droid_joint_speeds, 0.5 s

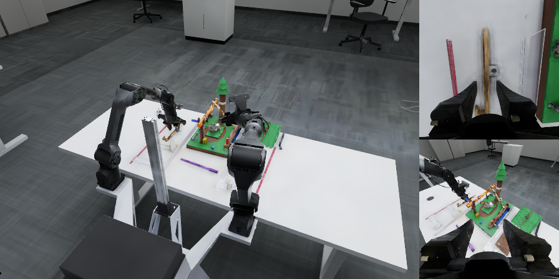R joints 9 67 -43 67 31 -80, 312 -141 280, 65 55 -52, 65 -76 0, 60. L joints -7 121 -82 -2 42 -9, 440 235 29, 19 0 -98, -1 -100 -1, 39. Camera -614 -423 926, 72 31 -62, 38 -92 -1

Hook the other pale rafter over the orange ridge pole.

[0.00, 0.00, 0.00, 0.00, 0.00, 0.00, 0.39, 0.00, 0.04, 0.00, -0.01, -0.05, 0.02, 0.81]
